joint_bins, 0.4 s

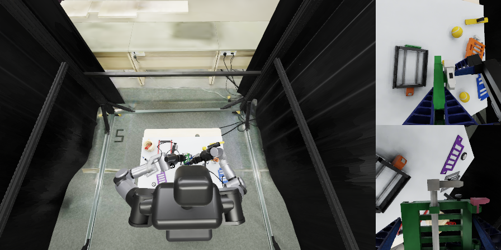R joints -21 -26 20 -86 -80 77 67, 289 -12 159, -17 76 -62, -56 45 70, 102. L joints -33 47 -52 -122 39 59 17, 317 14 193, 32 -50 -80, -6 -86 51, 13. Camera 40 -1 1440, 42 -1 -91, -2 -100 1

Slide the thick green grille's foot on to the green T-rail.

128 124 125 125 124 132 129 255 128 128 128 128 128 128 128 0
